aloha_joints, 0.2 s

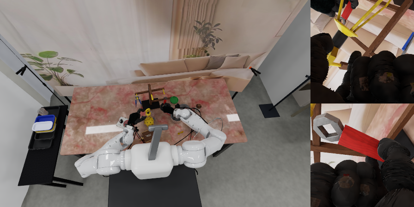R joints -58 -42 30 -83 -139 7 -25, 538 -141 141, 80 3 -60, -6 -99 -13, 16, tips 17 -129 196, 10 -162 195, 8 -122 129, 21 -120 123, 32 -118 111. L joints 83 -42 -37 -113 15 12 36, 411 42 231, 28 -95 -13, 96 27 8, 39, tips -13 116 191, -12 170 193, -1 122 125, 9 123 120, 18 125 101. Camera -197 -17 1426, 50 -3 -86, -9 -100 -2
[1.456, -0.735, -0.643, -1.974, 0.259, 0.203, 0.631, 0.41, -0.013, 0.116, 0.191, -0.012, 0.170, 0.193, -0.001, 0.122, 0.125, 0.009, 0.123, 0.120, 0.018, 0.125, 0.101, -1.012, -0.727, 0.528, -1.453, -2.430, 0.122, -0.438, 0.16, 0.017, -0.129, 0.196, 0.010, -0.162, 0.195, 0.008, -0.122, 0.129, 0.021, -0.120, 0.123, 0.032, -0.118, 0.111]

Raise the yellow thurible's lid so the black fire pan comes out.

[1.393, -0.679, -0.622, -1.894, 0.349, 0.087, 0.590, 0.36, -0.012, 0.117, 0.190, -0.012, 0.170, 0.193, -0.001, 0.122, 0.125, 0.009, 0.123, 0.120, 0.018, 0.125, 0.100, -1.056, -0.730, 0.548, -1.504, -2.324, 0.030, -0.372, 0.00, 0.017, -0.130, 0.196, 0.010, -0.162, 0.195, 0.008, -0.122, 0.129, 0.021, -0.120, 0.123, 0.032, -0.118, 0.111]
